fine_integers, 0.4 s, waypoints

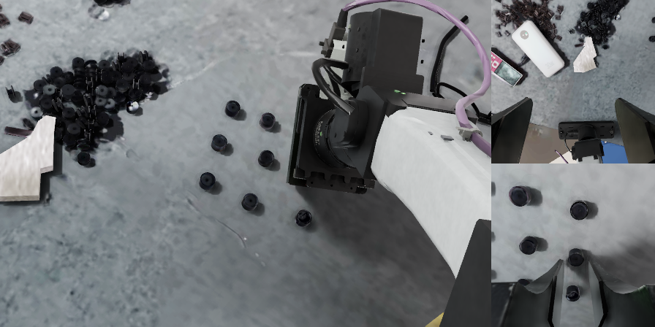R 353 -107 23, 41 8 -91, 20 -98 0, 27. L 282 221 304, 47 -1 -88, -3 -100 0, 87. Camera -1 19 677, 46 -7 -89, 25 -94 21
35254,-10712,2288,-30166,-3059,-6601,2659,28167,22118,30394,30408,-379,7529,8700

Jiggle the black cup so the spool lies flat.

35678,-9931,5821,-30039,-3057,-6940,2746,28158,22111,30407,30403,-380,7534,8700
